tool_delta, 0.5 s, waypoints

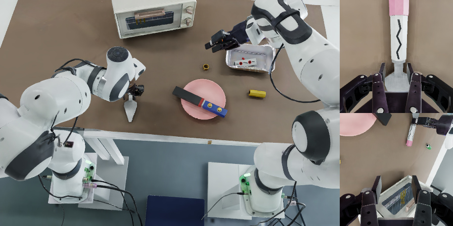R 179 894 649, -74 67 -1, -65 -73 -21, 49. L -157 1097 531, 0 100 3, 100 0 3, 42. Camera 1111, 2 92 38, 100 -2 0

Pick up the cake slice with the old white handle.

R500500500500500500501 L500504507500499500501
